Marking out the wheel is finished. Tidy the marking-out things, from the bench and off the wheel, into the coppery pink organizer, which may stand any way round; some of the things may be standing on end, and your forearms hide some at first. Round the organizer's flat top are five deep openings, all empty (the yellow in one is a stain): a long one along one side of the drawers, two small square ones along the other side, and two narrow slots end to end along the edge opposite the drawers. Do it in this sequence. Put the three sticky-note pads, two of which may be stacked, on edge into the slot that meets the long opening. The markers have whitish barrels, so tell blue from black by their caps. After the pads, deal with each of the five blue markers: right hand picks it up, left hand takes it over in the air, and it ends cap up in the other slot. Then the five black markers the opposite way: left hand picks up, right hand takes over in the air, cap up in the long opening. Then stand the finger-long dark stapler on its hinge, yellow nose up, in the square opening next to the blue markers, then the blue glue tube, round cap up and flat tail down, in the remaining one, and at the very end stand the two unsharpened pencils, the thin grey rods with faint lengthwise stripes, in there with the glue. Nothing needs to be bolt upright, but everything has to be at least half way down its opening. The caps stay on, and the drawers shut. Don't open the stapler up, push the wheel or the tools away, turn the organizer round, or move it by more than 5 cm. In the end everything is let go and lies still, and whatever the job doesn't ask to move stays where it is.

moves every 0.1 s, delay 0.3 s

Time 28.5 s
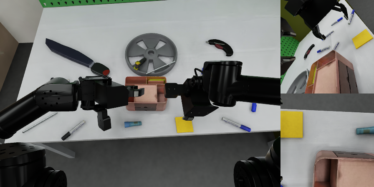C563 R541693325478598499495500600107e619611293 L498659333578551537438555556035e387629275

R501510499 L501497503
R499504498 L500498503
L500498501
hold
hold
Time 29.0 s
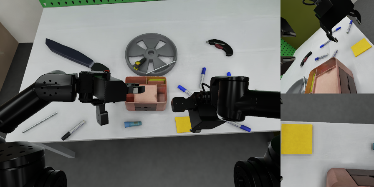C563 R547700317480598499494500600107e624611285 L499657334583548529445561557035e388629277

hold
hold
hold
R500506500500500501479
R499512500500501501479
R499525498500501500484
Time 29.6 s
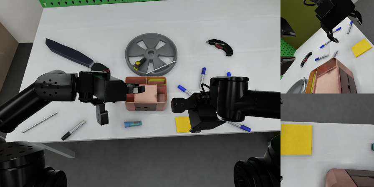C563 R547700317480598499494500600107e623612285 L500656334583547529445561557035e388629278

R496534496
R495534495
R495529497
R496519498
R498513498
